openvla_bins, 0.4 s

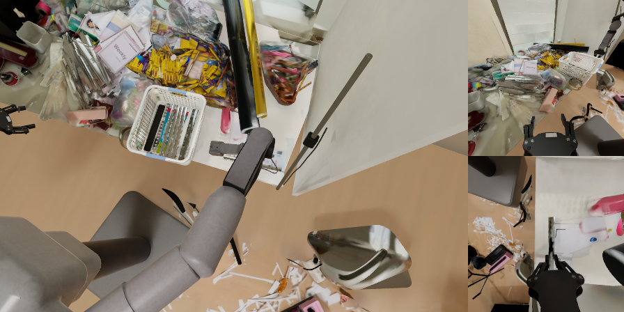R 63 25 1045, 0 21 98, 22 -96 20, 14. L -689 -127 974, 69 -30 66, 55 81 -21, 70. Camera 1064, -1 -23 -97

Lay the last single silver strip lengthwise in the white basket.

106 111 98 133 119 168 0 128 128 128 128 128 128 255
